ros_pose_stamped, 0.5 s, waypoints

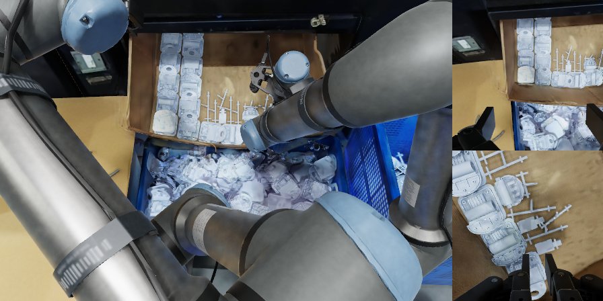R 570 -91 90, 48 0 -88, 83 -32 46, 17. L 374 281 485, 52 3 -86, 1 -100 -3, 88. Camera -146 22 856, 55 5 -83, 5 -100 -3
right_pose: {position: {x: 0.5696, y: -0.0905, z: 0.0900}, orientation: {x: 0.787, y: 0.565, z: 0.202, w: 0.146}}
right_gripper: {position: 0.0175}
left_pose: {position: {x: 0.3737, y: 0.2808, z: 0.4848}, orientation: {x: -0.963, y: 0.000, z: -0.268, w: 0.016}}
left_gripper: {position: 0.0876}

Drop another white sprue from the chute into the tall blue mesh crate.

right_pose: {position: {x: 0.6519, y: -0.0449, z: -0.0296}, orientation: {x: 0.787, y: 0.565, z: 0.202, w: 0.147}}
right_gripper: {position: 0.0167}
